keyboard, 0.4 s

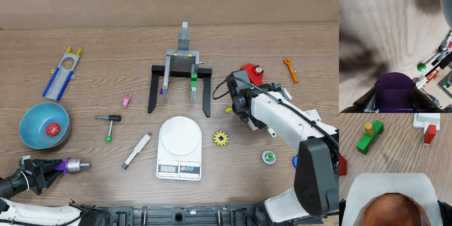R 315 695 272, 65 72 25, 41 -5 -91, 69. L -379 750 93, 60 64 49, 5 -63 77, 26. Camera 792, -1 94 35, 100 1 0

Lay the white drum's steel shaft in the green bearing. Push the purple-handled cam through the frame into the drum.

R> r2 s6 k2 x41 L> d1 r12 x26
